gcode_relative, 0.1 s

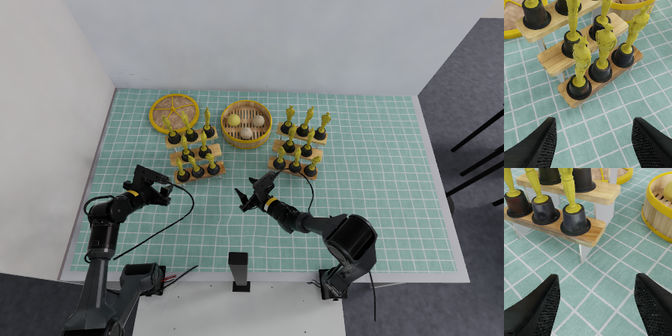R 302 -4 116, 68 63 -38, 68 -74 -1, 59. L 248 256 231, 66 -25 -71, -36 -93 0, 59. Camera -89 -18 1022, 46 -1 -89, 2 -100 2

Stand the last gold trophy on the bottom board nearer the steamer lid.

M2
